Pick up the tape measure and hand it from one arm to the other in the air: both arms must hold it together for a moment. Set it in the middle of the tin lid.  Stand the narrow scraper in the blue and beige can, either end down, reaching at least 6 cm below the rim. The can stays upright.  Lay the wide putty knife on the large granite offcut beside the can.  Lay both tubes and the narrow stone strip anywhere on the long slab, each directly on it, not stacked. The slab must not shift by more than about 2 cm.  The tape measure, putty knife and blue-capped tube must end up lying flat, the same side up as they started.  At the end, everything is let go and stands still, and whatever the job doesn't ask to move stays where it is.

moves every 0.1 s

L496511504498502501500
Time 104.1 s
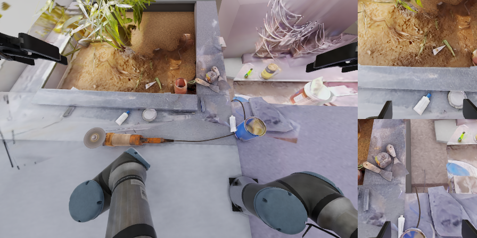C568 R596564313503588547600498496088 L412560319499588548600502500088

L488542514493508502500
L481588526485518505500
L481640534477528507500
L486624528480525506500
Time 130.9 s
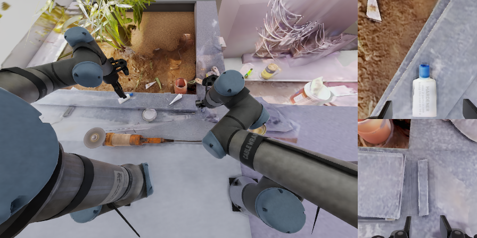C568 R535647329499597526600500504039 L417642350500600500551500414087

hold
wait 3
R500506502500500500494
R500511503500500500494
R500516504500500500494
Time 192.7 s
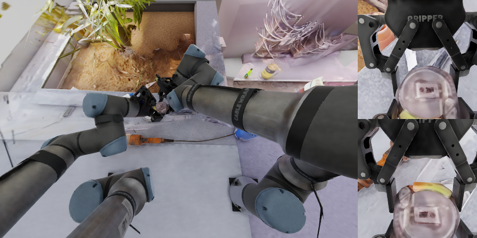C568 R475642322449577462440500580074 L474640321546581535559501419074

R500499500499500501514
R500499500500500500514
R503496503500500500512
R506492506
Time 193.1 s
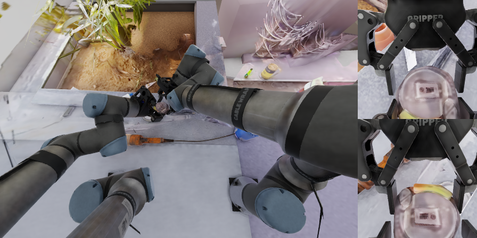C568 R475642322449576461440501580087 L474640321546581535559501419074

R509488508
R511485510
R512483510 L494500500
R512483510 L489500500
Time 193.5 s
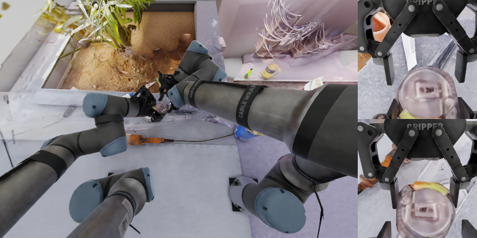C568 R477639323449576461440501580087 L474640321546582535559501419074

R512482510 L483501500500499500490
R512482510 L480502500500498500490
R512482510 L479504499500496500490
R512482511 L479506499500495500490
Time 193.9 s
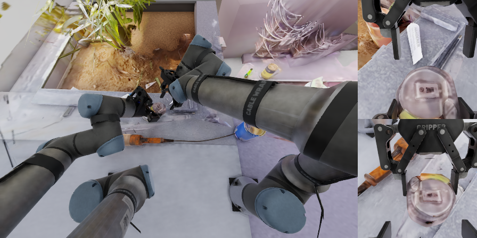C568 R480635325449576461440501580087 L470640321546582535560501420074

R510486509 L479509499500494500490
R507490506 L480510499500493500490
R505494504 L480511499500492500490
R503497503 L480511499500492500490
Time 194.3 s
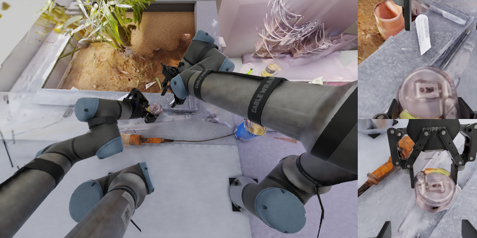C568 R482632327449576461440501580087 L465643321544582538565500424074

R502498502 L480512499500491500490
R501499502 L480512499500491500490
L480512499500491500490
L480513499499491500490
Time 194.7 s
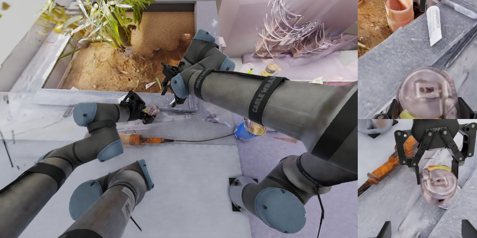C568 R482632327449576461440500580087 L460645320541582541570501429074

L480513499499491500490
L480513499499492500490
L481514499500492500490
L481514499500492500490
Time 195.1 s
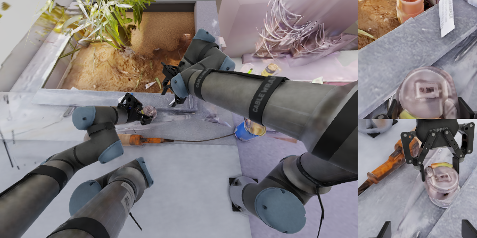C568 R482632327449577461440500580087 L456648320538582543574500433074

L485515499500494500490
L489515499500495500490
L493516501500497500490
L496517503
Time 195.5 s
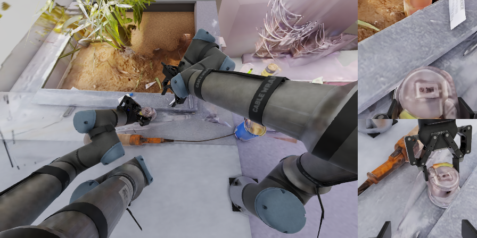C568 R482632327449577461440500580087 L452652320536582545578500437074

L498515504
L499513503
L500510502
L500509501
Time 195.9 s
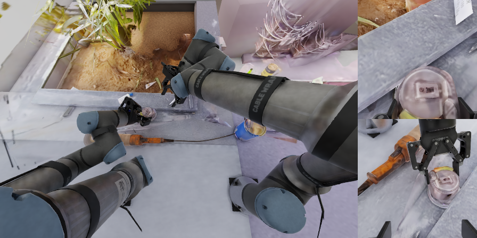C568 R482632327449577461440500580087 L452656321536582545578500438074

L500506500
L500504500
L501503500500500500514
L500502500500500500514
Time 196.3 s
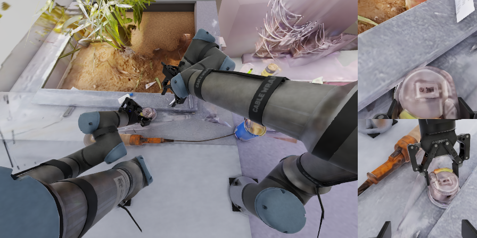C568 R482632327449577461440500580087 L452657321536582545578500438074

L501501500500500500514
L501501500500500500514
L500495499500500500512
L499490498
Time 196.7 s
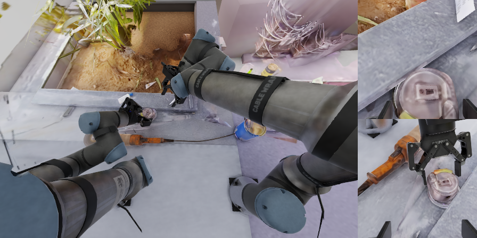C568 R482632327449577461440500580087 L452657321536582545578500438087

L499489498
L498486498
L497485498
L497485498
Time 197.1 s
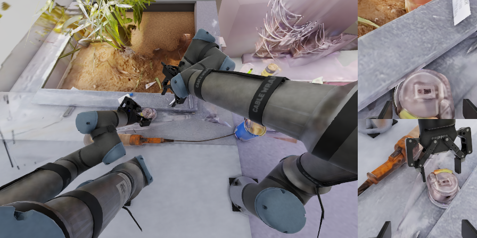C568 R482632327449577461440500580087 L452654320536582545578500438087

L497485499
L497485499
L497486499
L498487499
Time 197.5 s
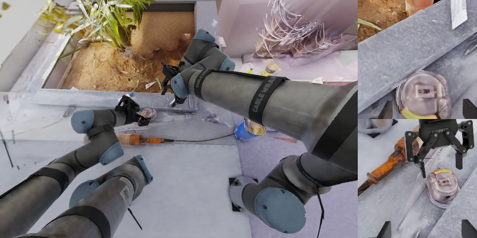C568 R482632327449577461440500580087 L451651320536582545578500438087

L498488499
L498489499
L498490499
L498490499
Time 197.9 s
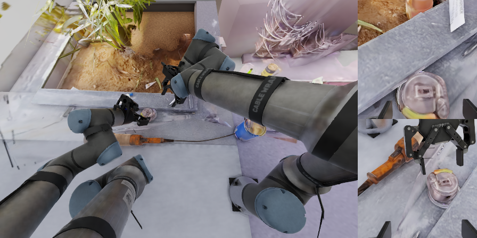C568 R482632327449577461440500580087 L451648319536582545578500438087

L498491500
L498492500
L498493500
L498494500
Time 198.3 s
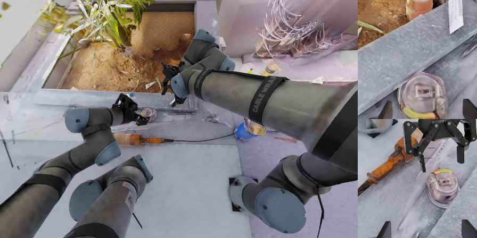C568 R482632327449577461440500580087 L451646319536582545578500438087

L499494500
L499494500
L499494500
L499495500
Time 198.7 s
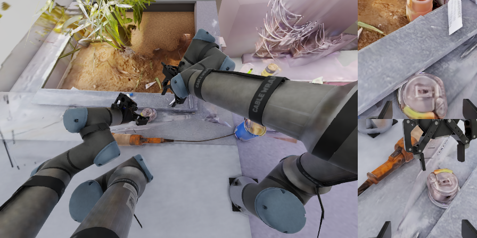C568 R482632327449577461440500580087 L451645319536582545578500438087

L498495500
L498495500
L498495500
L499495500
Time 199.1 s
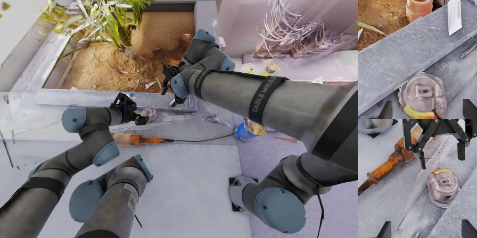C568 R482632327449577461440500580087 L450644319536582545578500438087

L499494500
L499494500
L499495500
L499496501
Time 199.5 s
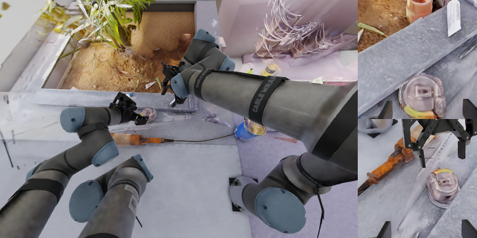C568 R482632327449577461440500580087 L450643319536582545578500438087

L499497501
L499498501
hold
hold
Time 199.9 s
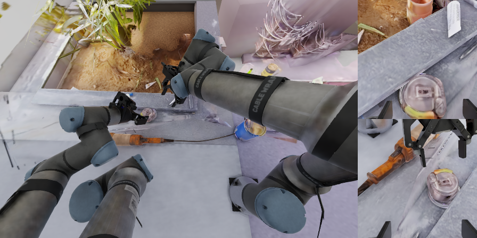C568 R482632327449577461440500580087 L450643319536582545578500438087

hold
hold
hold
hold
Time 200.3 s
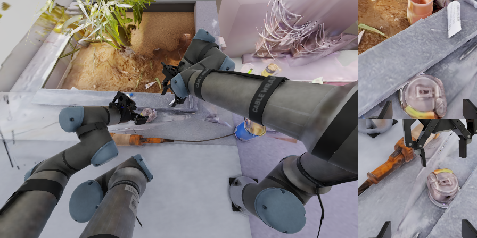C568 R482632327449577461440500580087 L450643319536582545578500438087

hold
hold
hold
hold
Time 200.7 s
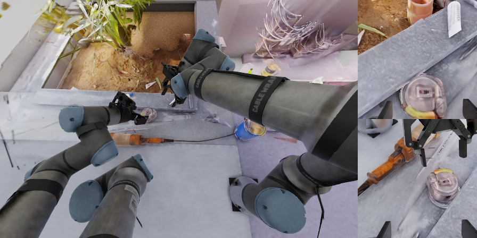C568 R482632327449577461440500580087 L450643319536582545578500438087

hold
hold
hold
hold
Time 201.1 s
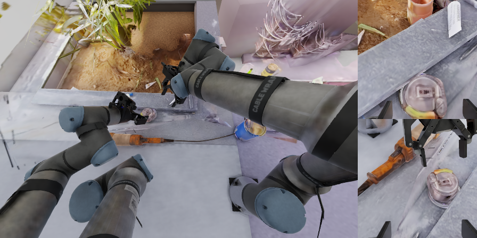C568 R482632327449577461440500580087 L450643319536582545578500438087

done
